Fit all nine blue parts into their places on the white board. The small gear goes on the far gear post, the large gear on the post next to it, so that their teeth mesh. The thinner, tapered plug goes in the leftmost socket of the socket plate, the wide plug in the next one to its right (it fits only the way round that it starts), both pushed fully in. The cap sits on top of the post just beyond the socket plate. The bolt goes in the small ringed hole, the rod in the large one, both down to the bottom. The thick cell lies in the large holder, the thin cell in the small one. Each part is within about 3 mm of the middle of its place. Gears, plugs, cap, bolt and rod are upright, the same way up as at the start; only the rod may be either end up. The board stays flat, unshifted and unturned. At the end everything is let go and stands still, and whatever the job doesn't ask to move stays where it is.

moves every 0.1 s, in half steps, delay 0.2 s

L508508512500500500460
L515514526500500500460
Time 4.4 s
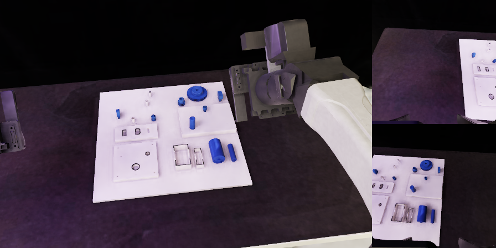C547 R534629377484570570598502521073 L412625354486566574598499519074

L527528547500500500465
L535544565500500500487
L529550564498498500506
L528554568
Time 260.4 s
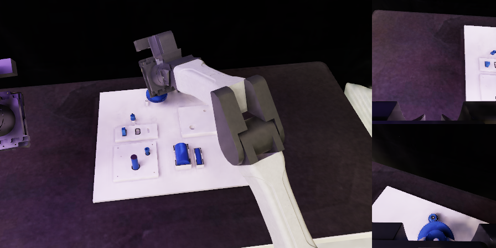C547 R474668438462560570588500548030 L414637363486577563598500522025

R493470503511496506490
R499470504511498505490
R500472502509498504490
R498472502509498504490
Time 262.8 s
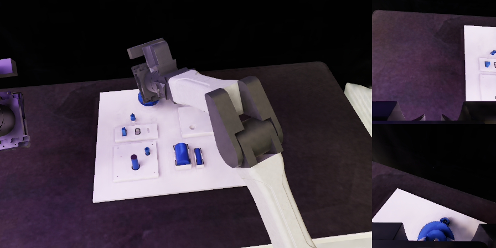C547 R471668437458554573587500550030 L414637363486577563598500522025

R500508500
R502508500
R500508500
R500508500
R500508500
R500508500
R500508500
R500508500
R500506500
R500506500
R500506500
R500506500
R500506500
R500506500
R500506500
R500506500
R500506500
R500506500
R500504500
R500506500
R500506500
R500504500
R498508498
R497510497
R495512495500498498490
R493516494
R493518494
R495522495
R498526498
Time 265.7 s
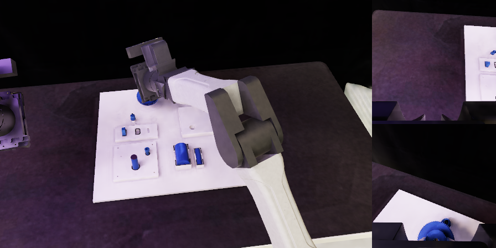C547 R470668437458554573586500550030 L414637363486577563598500522025

R502528498
R502532500
R502534498
R502534498
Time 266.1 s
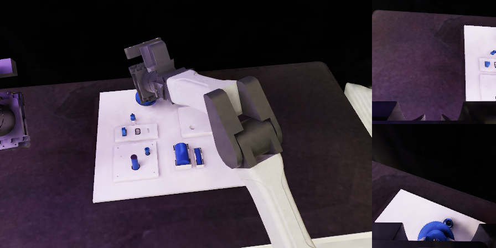C547 R469668437458554573586500551030 L414637363486577563598500522025

R503532497
R502528498
R502526498
R503526497
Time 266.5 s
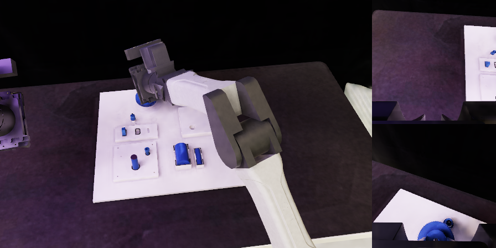C547 R469669437458554573586500551030 L414637363486577563598500522025

R502526498
R503524497
R502516498
R502504500
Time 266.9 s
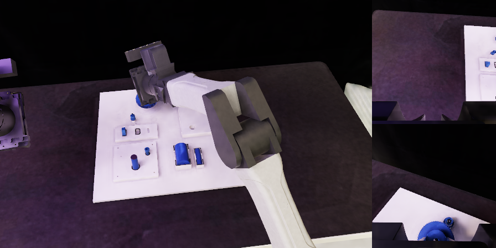C547 R469672436458554572586500551030 L414637363486577563598500522025

R502504498
R502504498
R502504498
R502504498
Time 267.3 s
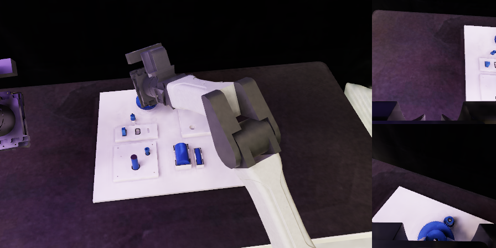C547 R469672437457554573586500551030 L414637363486577563598500522025

R502504498
R502504498
R502504498
hold
R502504498
hold
R504504501
R505504503
R507504504
R507504506
R507504508
R507504508
R506504510
R506504511
R506504511
R506506511
R507506508
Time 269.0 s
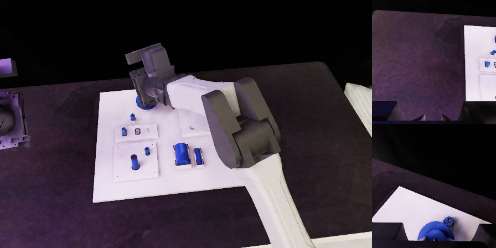C547 R469672437457553573586499551030 L414637363486577563598500522025

R507506508494502499490
R507506506492502498490
R507506506489502495490
R507502504489502495490
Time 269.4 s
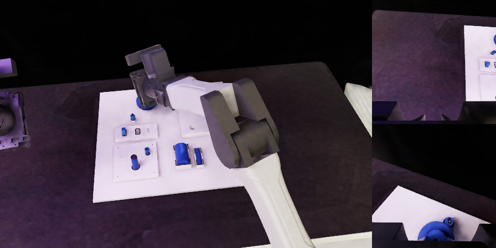C547 R469674438458554573586499551030 L414637363486577563598500522025

R507504504489502495490
R507506504489502495490
R507508504489502495490
R507508504489502495490
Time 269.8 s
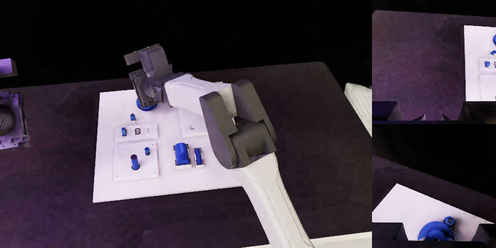C547 R469675438459558571586499551030 L414637363486577563598500522025

R507508504489504495490
R508508502489502495490
R508506502489502495490
R508506502489502495490
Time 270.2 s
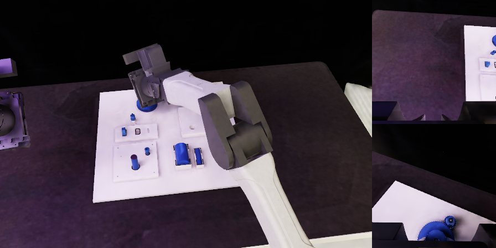C547 R469676438460562568586499551030 L414637363486577563598500522025

R508506502491504496490
R508504502492504498490
R508504500494502499490
R508504500494502499490
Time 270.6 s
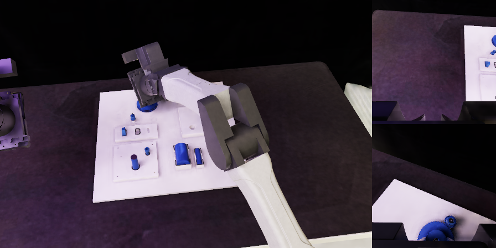C547 R469677438461564566586499551030 L414637363486577563598500522025

R508504500
R508504500
R506504499
R504502499
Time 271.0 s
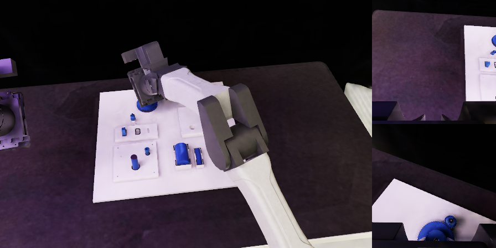C547 R469677438462565566586499551030 L414637363486577563598500522025

R503502497
R505502497
R504502499
R502502498
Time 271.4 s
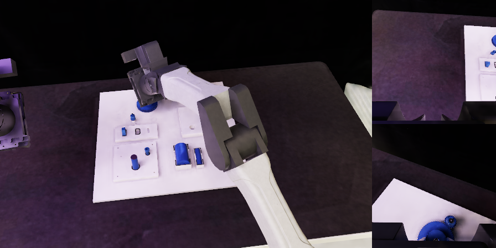C547 R469677438462565566586499551030 L414637363486577563598500522025

R502502498
R502502498
hold
hold
hold
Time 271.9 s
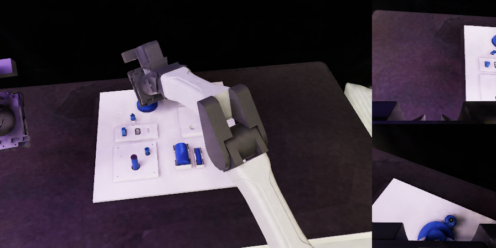C547 R469677438462566565586499551030 L414637363486577563598500522025

hold
R502500498500500500515
R502500498500500500515
R502498498500500500514
R498492502
R498486498
R502480492
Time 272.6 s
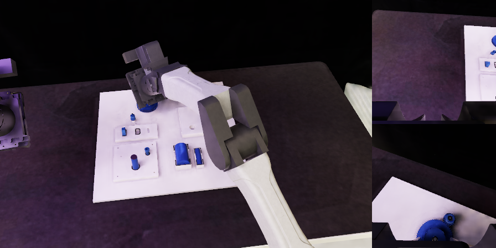C547 R469677438462567564586500551042 L414637363486577563598500522025

R502470492
R501458494
R504444493
R506428493
R526412493504504501500
R546394498507508504500
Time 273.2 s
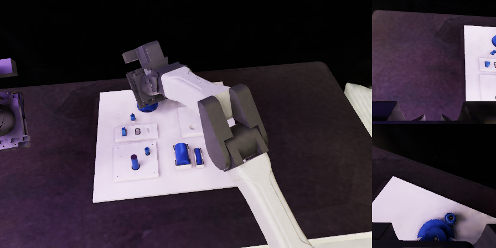C547 R470677437463568564586500551042 L414637363486577563598500522025

R571392503511512505500
R587390513517516508500
R565392520520514511500
R560396527526514512486
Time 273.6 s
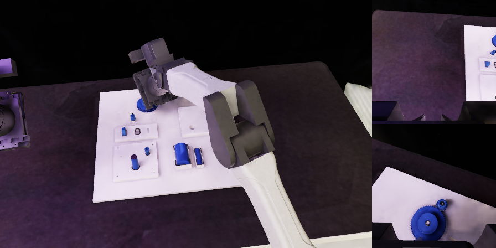C547 R480676433468573560588500547042 L414637363486577563598500522025

R555398530530512513486
R553400528532512513494
R555392537536514514507
R571392542536516512500
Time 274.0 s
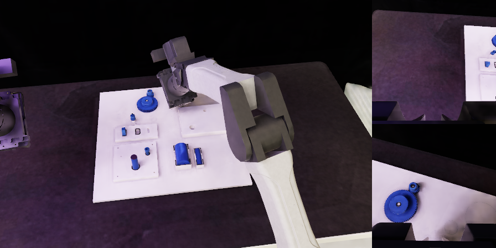C547 R492676432473575560591500541030 L414637363486577563598500522025

R576394545538518512500
R580394544539518510500
R579394544539518510500
R570392544541516509500
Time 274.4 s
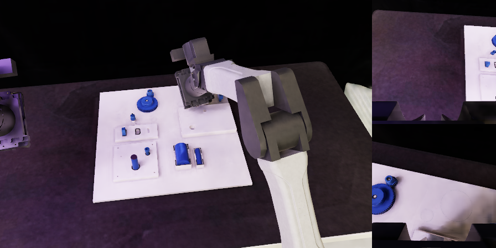C547 R506676431478575563595501532026 L414637363486577563598500522025

R566396543539514508500
R556398543539512508500
R544398542540510507500
R522396542538504506500
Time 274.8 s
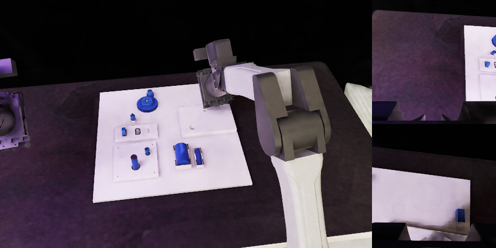C547 R518676432483573566597501524026 L414637363486577563598500522025

R514402540538504506500
R510404539538502506500
R514410538538502506500
R514410538536502506500
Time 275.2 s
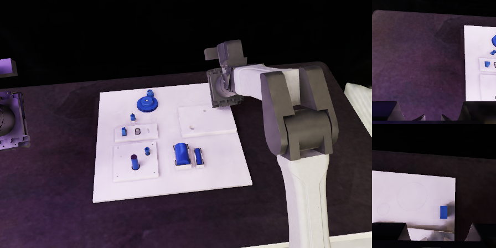C547 R522676432485572568598501521026 L414637363486577563598500522025

R510416537534502503500
R506422536532502503500
R503428533532500503500
R503434533532500503500
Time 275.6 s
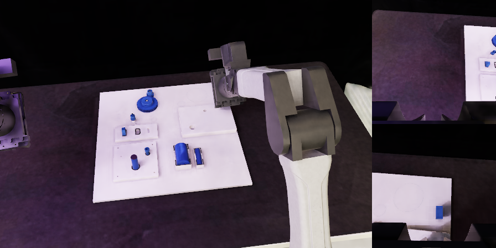C547 R524676433485571569598501520026 L414637363486577563598500522025

R503434533530500502500
R503434533528500502500
R501434533528502502500
R501434533528500502500
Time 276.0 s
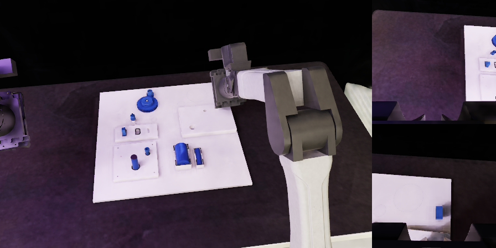C547 R524676433485570570598501520026 L414637363486577563598500522025

R501434533528500502500
R499434533528500502500
R499436531526500502500
R500436529524500501500
